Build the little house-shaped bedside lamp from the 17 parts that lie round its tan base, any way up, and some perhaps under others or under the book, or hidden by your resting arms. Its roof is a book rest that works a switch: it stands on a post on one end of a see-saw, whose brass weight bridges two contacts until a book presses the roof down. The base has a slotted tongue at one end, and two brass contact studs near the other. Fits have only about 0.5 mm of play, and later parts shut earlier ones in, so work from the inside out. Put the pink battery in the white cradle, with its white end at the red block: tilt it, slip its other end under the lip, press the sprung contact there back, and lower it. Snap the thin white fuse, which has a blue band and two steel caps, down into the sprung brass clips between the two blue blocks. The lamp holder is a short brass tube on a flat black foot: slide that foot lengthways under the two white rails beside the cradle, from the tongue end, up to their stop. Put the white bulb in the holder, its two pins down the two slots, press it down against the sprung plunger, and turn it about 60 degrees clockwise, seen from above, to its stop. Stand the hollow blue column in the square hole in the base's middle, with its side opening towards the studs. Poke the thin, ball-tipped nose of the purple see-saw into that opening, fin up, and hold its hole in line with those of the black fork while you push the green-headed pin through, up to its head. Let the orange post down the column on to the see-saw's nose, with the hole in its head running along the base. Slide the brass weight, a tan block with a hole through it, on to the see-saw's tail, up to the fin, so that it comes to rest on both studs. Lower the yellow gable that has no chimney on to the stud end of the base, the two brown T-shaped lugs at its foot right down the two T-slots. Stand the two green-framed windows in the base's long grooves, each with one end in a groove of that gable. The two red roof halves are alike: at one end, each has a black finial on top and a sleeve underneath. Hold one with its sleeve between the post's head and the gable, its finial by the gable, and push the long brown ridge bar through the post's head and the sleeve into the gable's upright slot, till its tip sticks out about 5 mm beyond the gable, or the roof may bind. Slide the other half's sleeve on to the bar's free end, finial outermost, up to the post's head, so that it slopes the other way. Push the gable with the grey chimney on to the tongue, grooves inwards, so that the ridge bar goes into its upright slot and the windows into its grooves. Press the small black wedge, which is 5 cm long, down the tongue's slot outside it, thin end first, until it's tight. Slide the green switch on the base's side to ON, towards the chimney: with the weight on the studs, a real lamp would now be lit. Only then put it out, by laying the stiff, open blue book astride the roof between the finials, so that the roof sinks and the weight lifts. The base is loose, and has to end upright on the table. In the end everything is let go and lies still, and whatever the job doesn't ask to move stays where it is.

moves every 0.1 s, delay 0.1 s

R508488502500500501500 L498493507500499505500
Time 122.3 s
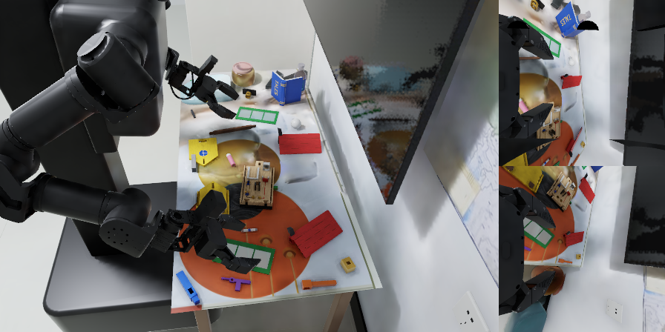C546 R508711382575561527535499406108e380637381 L494712528581558496494501400108e363638534

R516475505500501502500 L497486514501498509500
R522466506499500501500e510496472 L499479518502498508500e502493523
R520466509499501505500e516499466 L498483519501498509500e505497527
R515469513498500509500 L497487520502499511500
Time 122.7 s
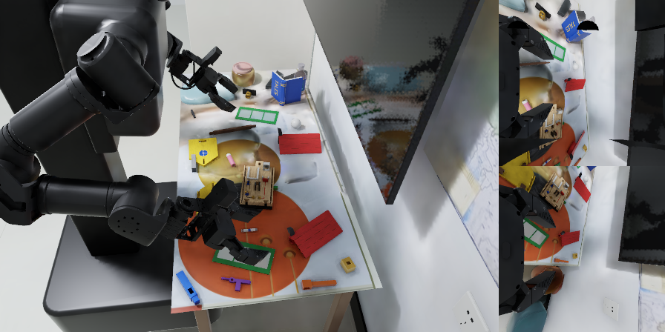C546 R513703384572564525532501405108e383638376 L492708533573568498497500400108e364638538

R518465515498500507500 L499486520502498509500
R516466518498502510500 L501484524503497510500
R515466521498504513500 L498485528503497514500e537539513
R514471516498502507500e573535486 L504485521502498507500e527524515
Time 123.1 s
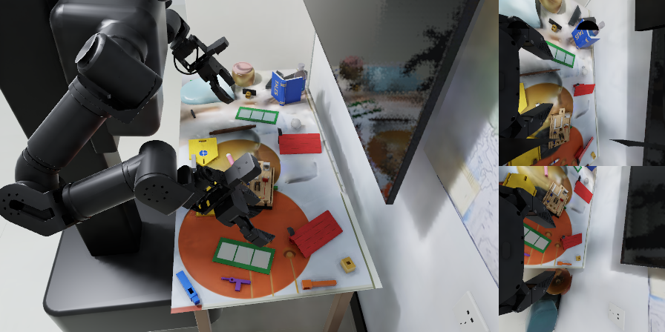C546 R516694390560576523529506404108e397647368 L488705540558582500500500400108e370644542

R510473515496501509500e582510461 L506486525504497506500
R505476517496502515500e576464423 L496492525502497513500
R497480522497504521500e580438411 L503485532502496513500
R488484521496506528500e588422411 L495487542503495519500e539447605
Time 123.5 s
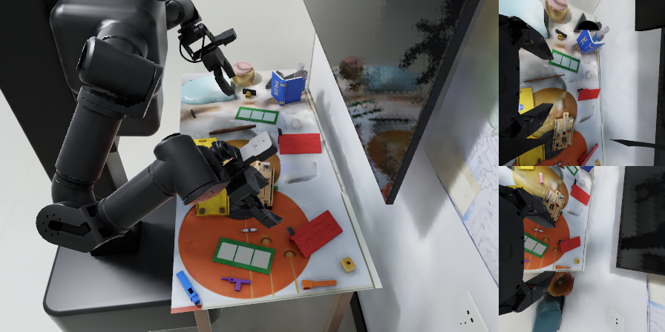C546 R520687398556580521527507404108e419650359 L488702545548588503502502400108e384653550

R475497517494508534500e590415425 L492486548503493523500e542426610
R467508512491509537500e587414444 L487487554503492527500e547415601
R464521506490508532500e567432467 L486495553504491527500e548421579
R472524503493504519500 L490501545504493523500e544439552
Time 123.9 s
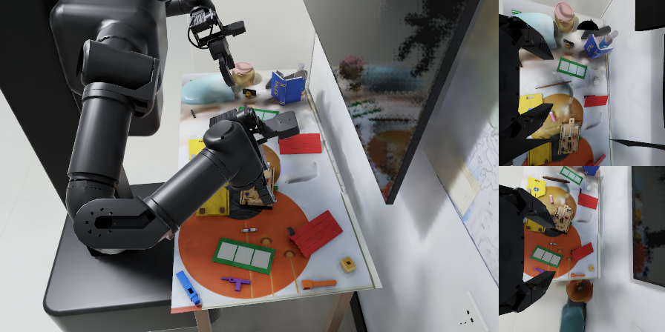C546 R513685408527595516516512402108e445629337 L486698556528596505506503400108e395637577

R479519509498502511500 L494506528503496514500
R485516506499501506500e508492499 L496505511501498506500
R488514504e504487496 L498503503
R490513499 L498502500
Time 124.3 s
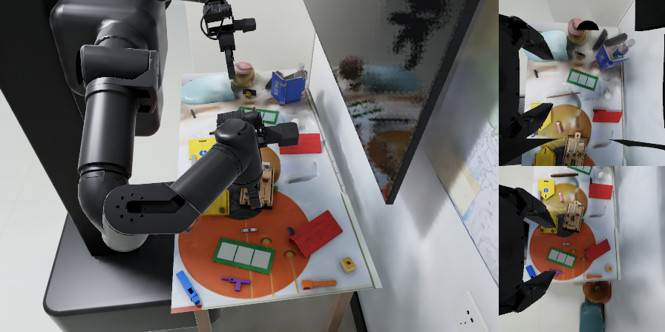C546 R505692410513599511511510401108e453622336 L485699566511599509510508401108e405622590

R489511501500500502500
R491509501 Le501494502
R494507501e502494498 Le501493502
R494506501e503493498
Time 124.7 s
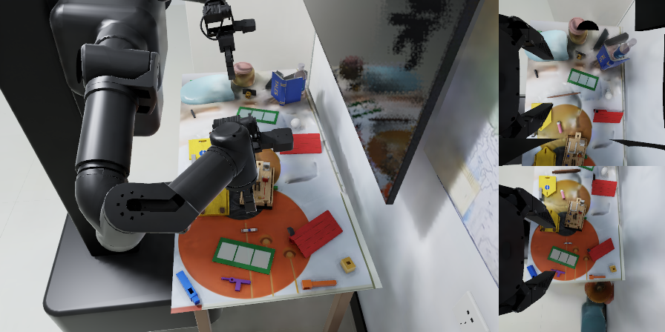C546 R502696410511599511511510401108e452620335 L484699566510599509510508401108e405622590

R495506499499500501500
R495506500
R496506501
R497504501
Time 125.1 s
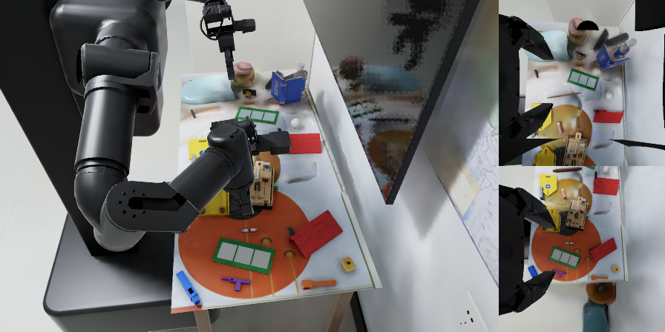C546 R500699410511599510510509401108e453619334 L484699566510599509510508401108e405621590

R497502501e503496499
Re504495499
hold
hold
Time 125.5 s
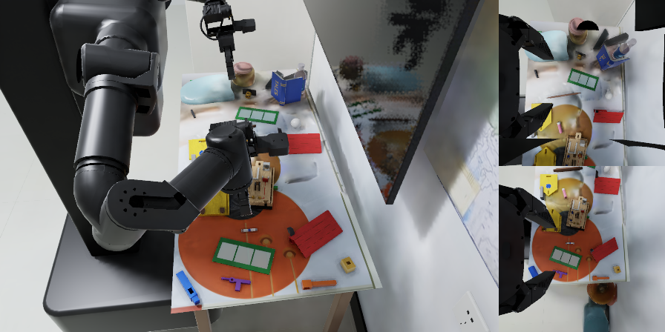C546 R499700410510599510510509401108e453618334 L484699566510599509510508401108e406621590

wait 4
Le500500500
L500502497499500500500e500502499
L499505494498500501500e500505499
L498509491496500501500e500508497
L498512488495499501500e500511496
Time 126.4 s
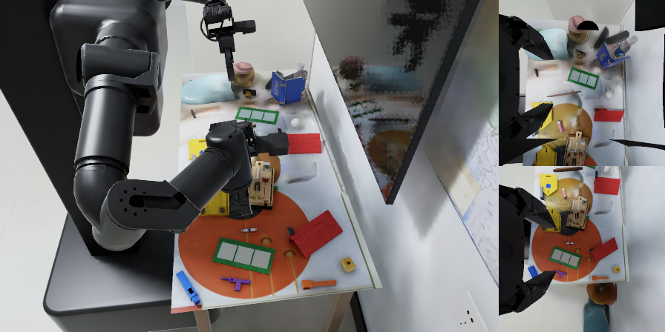C546 R500700410510599510510509401108e453618334 L484701564510599506509505401108e406623590

L497514484495499501500e501513495
L498515479494500502500e502516494
L499517475492500502500e504518494
L499518471491501502500e505519493
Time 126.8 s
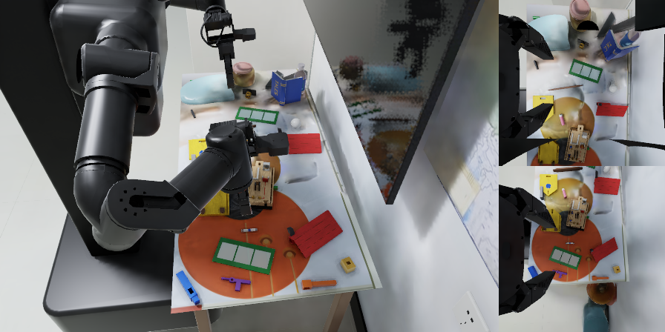C546 R500700410510599510510509401108e453618334 L483706557508600499510498400108e406627588

L499519466491501502500e506521491
L500519461491502502500e509523490
L501519455490504502500e512524489
L502518450489505502500e515525488
